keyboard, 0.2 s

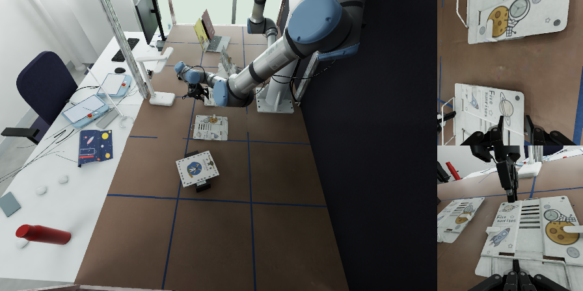R 100 986 1106, -69 64 -34, -22 26 94, 0. L -102 977 1058, 47 88 2, -88 47 -4, 40. Camera 1008, 0 84 55, 100 0 0

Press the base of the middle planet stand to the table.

R> f2 x1 L> x1
